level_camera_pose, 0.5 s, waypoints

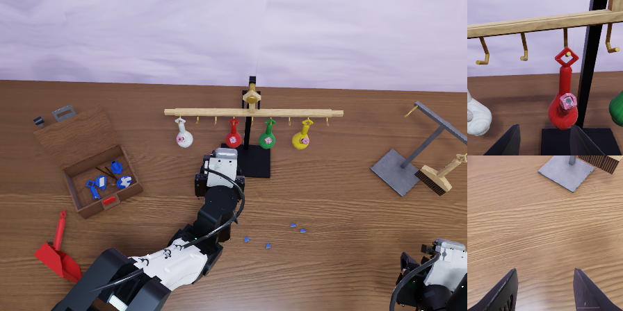R 360 665 132, 16 62 77, 98 0 -21, 38. L -13 673 359, 5 17 98, 100 4 -6, 37. Camera 849, 2 88 47, 100 -2 0
R590666283516562577598500479038 L497668340505517598600504494037

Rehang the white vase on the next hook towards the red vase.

L472666345505513599600500495038
